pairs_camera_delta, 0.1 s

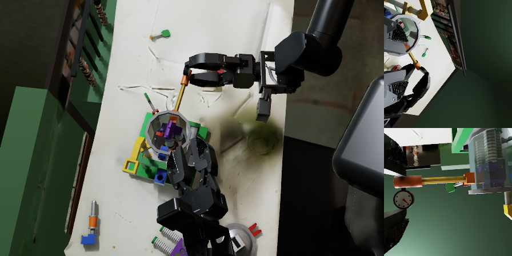R -10 -141 1004, -100 -1 3, -2 -35 -93, 52. L -10 41 835, -20 -78 59, 81 -47 -35, 26. Camera 1105, 0 -30 -96

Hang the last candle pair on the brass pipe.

R: position x=+0 y=+0 z=+0 rotation rx=+0.0 ry=-0.1 rz=+0.0 grip=-14 | L: position x=-10 y=+66 z=+6 rotation rx=-5.4 ry=-2.2 rz=-9.3 grip=+1
